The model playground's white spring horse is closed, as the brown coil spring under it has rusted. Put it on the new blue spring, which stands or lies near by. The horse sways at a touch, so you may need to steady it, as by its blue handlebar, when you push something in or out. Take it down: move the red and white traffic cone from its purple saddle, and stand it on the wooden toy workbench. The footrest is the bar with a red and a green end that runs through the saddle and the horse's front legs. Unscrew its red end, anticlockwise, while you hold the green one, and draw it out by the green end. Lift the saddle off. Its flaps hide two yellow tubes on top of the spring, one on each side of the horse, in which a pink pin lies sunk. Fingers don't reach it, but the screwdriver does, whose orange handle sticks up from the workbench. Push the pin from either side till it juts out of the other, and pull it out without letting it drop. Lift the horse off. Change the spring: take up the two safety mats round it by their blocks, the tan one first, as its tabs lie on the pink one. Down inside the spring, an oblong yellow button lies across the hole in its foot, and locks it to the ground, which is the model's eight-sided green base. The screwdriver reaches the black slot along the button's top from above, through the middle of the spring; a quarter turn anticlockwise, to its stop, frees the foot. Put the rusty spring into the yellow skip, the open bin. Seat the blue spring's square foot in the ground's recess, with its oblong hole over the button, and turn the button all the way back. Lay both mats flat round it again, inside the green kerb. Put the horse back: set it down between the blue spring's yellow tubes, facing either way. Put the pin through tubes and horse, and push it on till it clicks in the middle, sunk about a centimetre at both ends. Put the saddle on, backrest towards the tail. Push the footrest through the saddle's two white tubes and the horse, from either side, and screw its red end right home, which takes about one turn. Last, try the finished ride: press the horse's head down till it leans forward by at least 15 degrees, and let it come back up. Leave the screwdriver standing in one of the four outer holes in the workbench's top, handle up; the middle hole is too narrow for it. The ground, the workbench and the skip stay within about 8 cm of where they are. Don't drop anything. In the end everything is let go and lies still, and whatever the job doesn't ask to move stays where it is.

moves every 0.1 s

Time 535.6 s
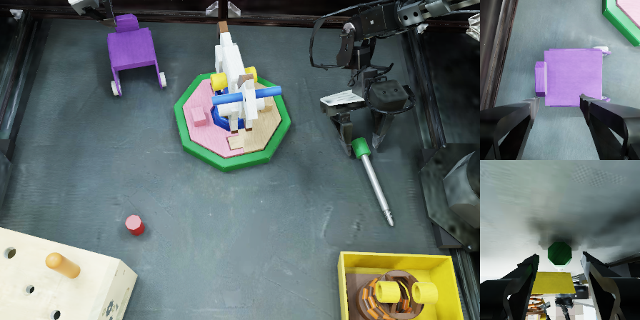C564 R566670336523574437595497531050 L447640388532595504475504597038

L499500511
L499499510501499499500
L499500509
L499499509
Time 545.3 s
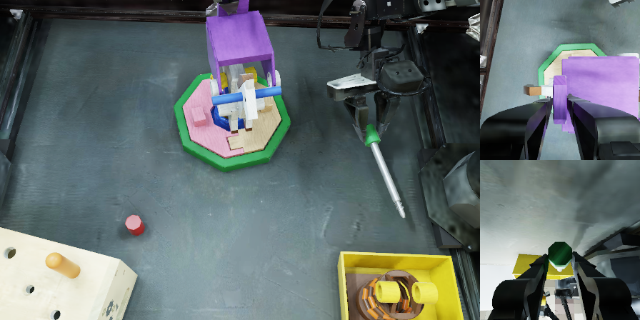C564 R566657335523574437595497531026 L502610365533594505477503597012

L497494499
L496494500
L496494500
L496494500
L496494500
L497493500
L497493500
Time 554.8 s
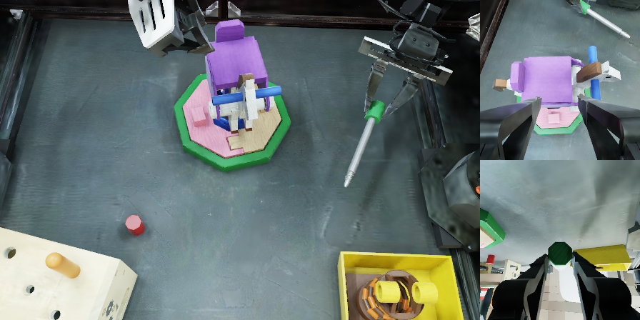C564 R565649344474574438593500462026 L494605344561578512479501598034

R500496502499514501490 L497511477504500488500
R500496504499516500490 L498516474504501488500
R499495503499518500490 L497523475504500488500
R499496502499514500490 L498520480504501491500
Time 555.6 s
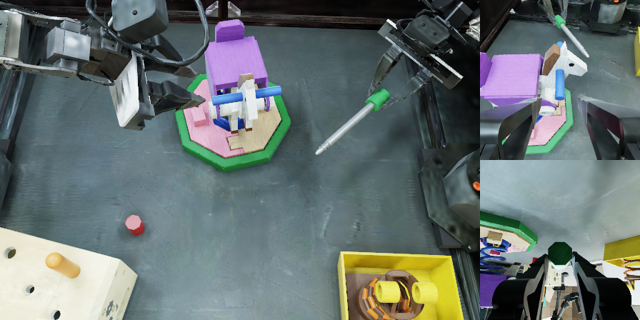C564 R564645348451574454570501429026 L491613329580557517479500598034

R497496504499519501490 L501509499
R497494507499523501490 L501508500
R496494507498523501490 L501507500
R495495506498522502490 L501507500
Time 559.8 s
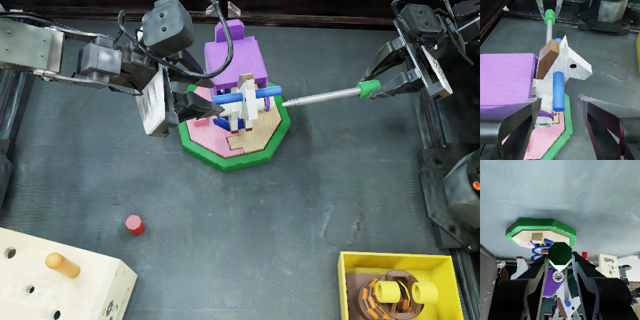C564 R559641353433572481528501404026 L498620331581557515480503598034

L513500509
L510498508
L507495507
L504493506
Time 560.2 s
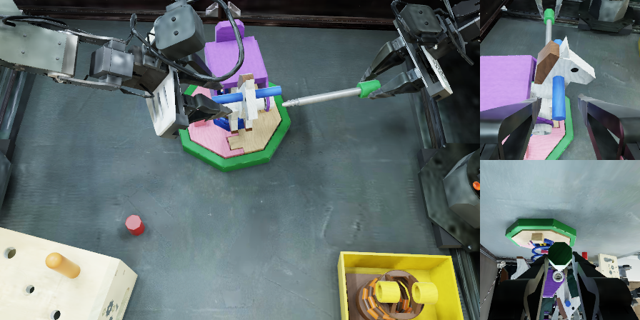C564 R559641353433572481528501404026 L501622332581557514481503598034

L501495505
L500497503
L498499502500499500500
L496503500
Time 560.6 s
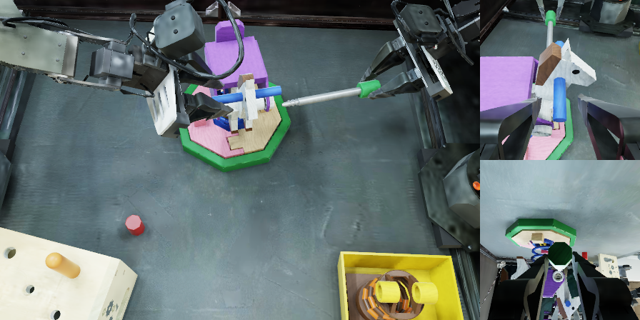C564 R559641353433572481528501404026 L501622332581556515480503598034

L495504500
L497501499
L498498499
L499497499
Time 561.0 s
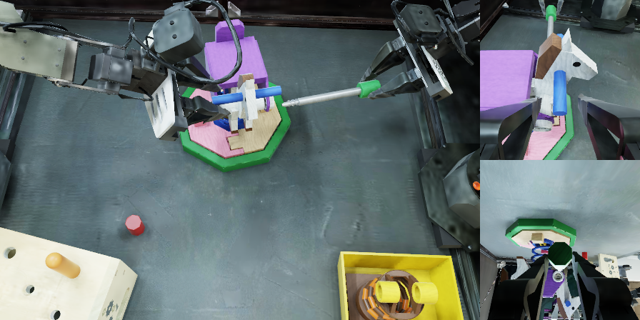C564 R559641353433572481528501404026 L500624332581557515479503598034

L499497500
L500496501
L500496501
L500496501
L500496501
L500496500
L500496500
L499497500
L500496501
L499496501
L499496501
L500496500
L500496501
L500496501
L500496500
L499497500
L500496501
L500496500
L499496501
L499497501
L500496500
L500496501
L500496501500500500465
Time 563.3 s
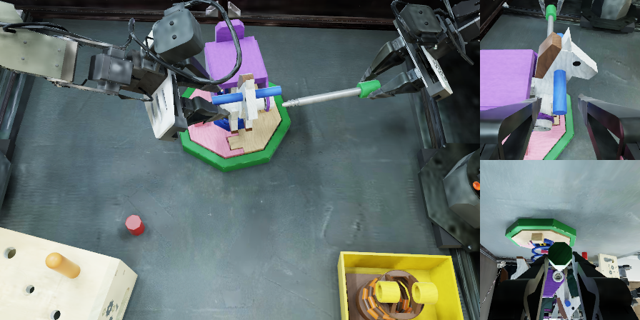C564 R559641353433572481528501404026 L500624332581557515479503598028

L500496501500500500465
L500495501500500499479
L500495502500500499488
L501494501501500499488
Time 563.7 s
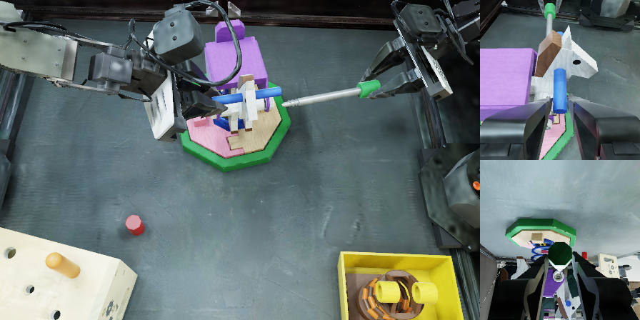C564 R559641353433572481528501404026 L500624331580558515480503598013

L501494501500500499488
L500495501
L501494501
L501495502
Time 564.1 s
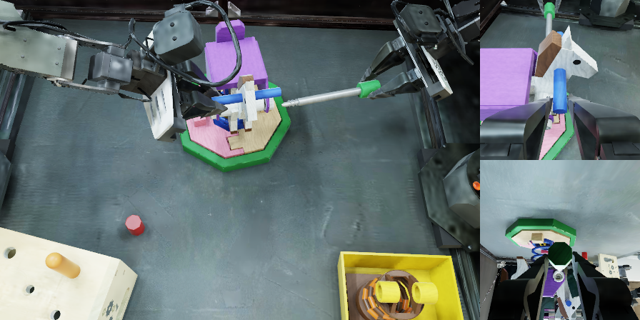C564 R559641353433572481528501404026 L500624331580558515480503598013

L501495502
L501495502
L501495502
L501495502
L501494502
L501495502
L501495502
L501495502
L501495502
L501495502
L501495502
L501495502
L501495502
L501495502
L501495502
L501495502
L501495502
L501495502
L501495502
L501495502
L501495502
L501495500
R499497499501500500490 L501496500
R497495499502501501490 L501495501
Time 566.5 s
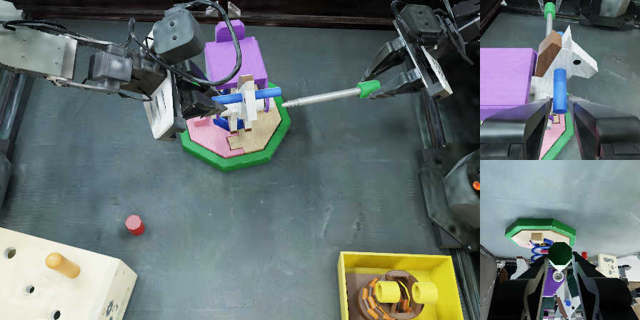C564 R559641353433572481528501404026 L499624331580558514480503598013

R497495498 L501495501
R496495498 L501495501
R495495498501502501490 L501495501
R494495498 L501495500
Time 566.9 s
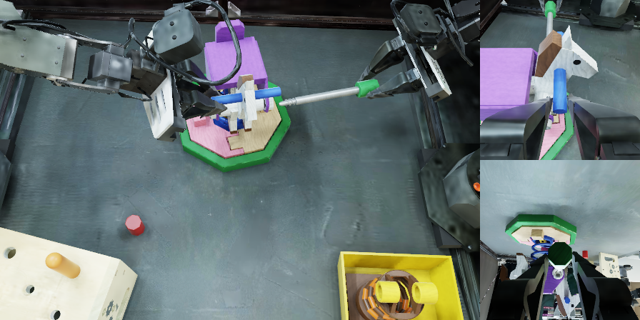C564 R557639352432571483528503404026 L499624331580558515480503598013

R493496498 L501495500
R495499498 L501495501
R497500499 L501495501
L501495501
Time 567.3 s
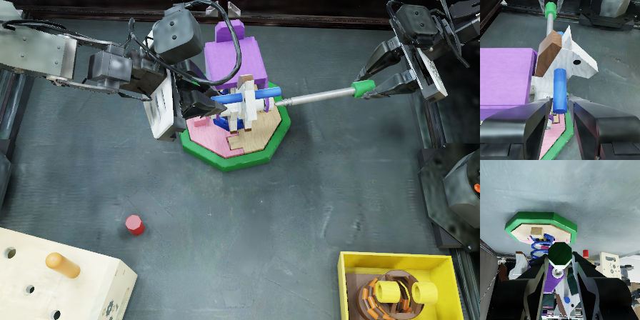C564 R556639351432571483527504404026 L499624331580558515480503598013

L501495500
L502495500
L502495501
L502495501
L501496501
L501496500
L502495500
L501496500
L501496501
L501496501
L502495501
L501496500
L501496500
L501495501
L502495501
L501496501
L502495501
L502495500
L502495500
L502495501
L501496501
L501496501
L501496500
L501496500
R500500500501500502490 L501496500
R499500500501499504490 L501496501
R499500501501499503490 L501497501
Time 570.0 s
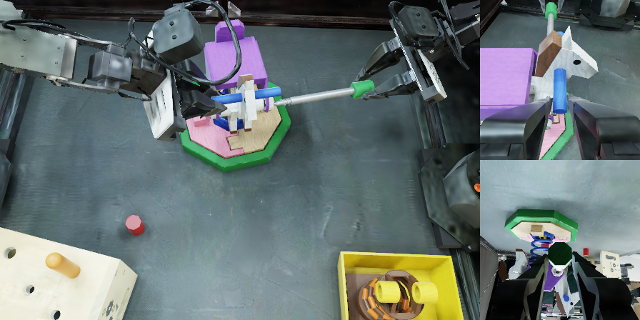C564 R555639351430570484527506404026 L499624331580558515480503598013

L501496500
L501496500
L501496500
L502495500
L502496500
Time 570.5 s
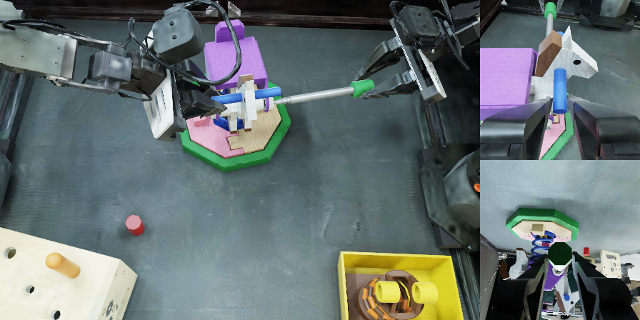C564 R555639351430569484527506404026 L499624331580558515480503598013

L501496501
L502495501
L502495501
L501496500
L501496501
L501496500
L502496500
L501496500
L501496501
L501496501
L502496501
L501496500
L501496500
L502495500
L502495501
L501496501
L501496501
L502495501
L501495500
R498499500502499501490 L501496500
R495498499504499501490 L502496500
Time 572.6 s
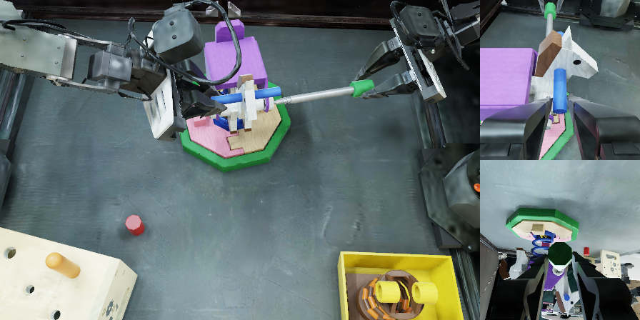C564 R555639352429569485527507404026 L499624331580558515480503598013

R495499499 L501496501
R495497500 L501496501
R496496503502499501490 L501496501
R496493505 L501496500
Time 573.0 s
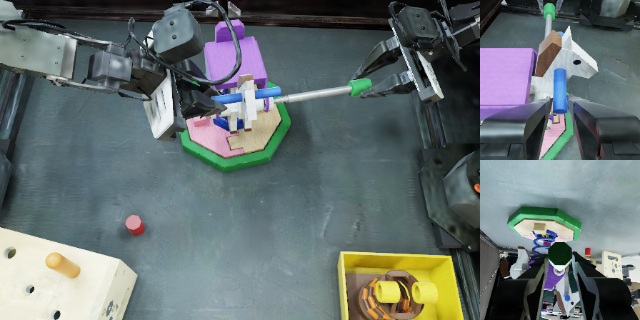C564 R554639352429569486527509404026 L499624331580558515480503598013

R496494505 L501496500
R494494504 L501496500
R493496502 L501496501
R490496500 L501496501
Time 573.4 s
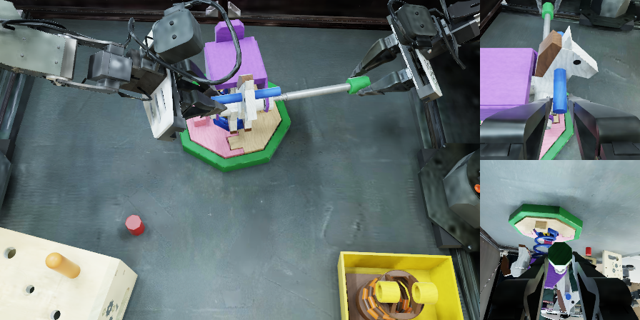C564 R553638352429569486528510404026 L499624331580558515480503598013

R489496500 L501496501
R490496500 L502496500
R491496501 L502496500
R490496501 L501495501
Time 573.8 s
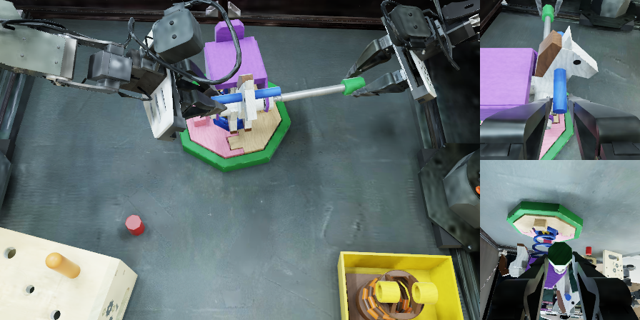C564 R551638352429569486528510405026 L499624332580558515480503598013

R490496501 L501496501
R489496500 L501496501
R488496500 L502496500
R489496500 L502496500
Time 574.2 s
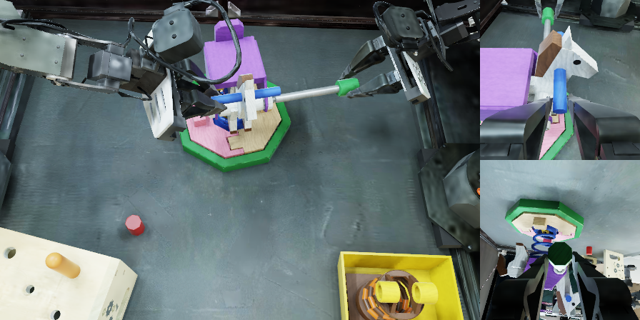C564 R548638351429569486528510405026 L499624332580558515480504598013

R489496500 L502496500
R489496500 L501496501
R489495500 L501496501
R489495500 L502496500
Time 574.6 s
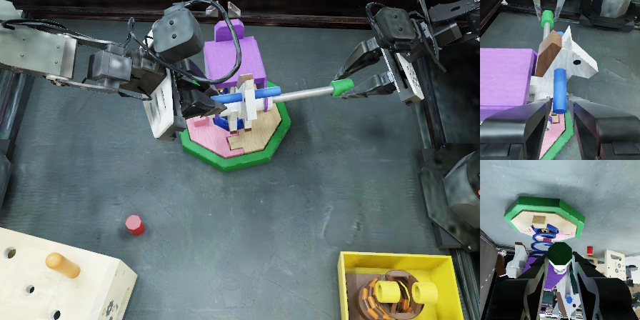C564 R546638351429569486528510404026 L499624332580558515480504598013

R488495499 L501496500
R489496500 L502496500
R489495500 L501496501
R488495500501500502490 L501496501
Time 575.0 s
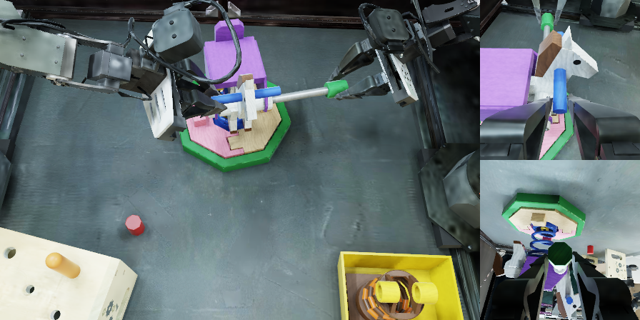C564 R543638350429569486528510404026 L499624332580558515480504598013

R489495499 L502496500
R488495499 L502496500
R488495499 L502496500
R488495499 L501497501
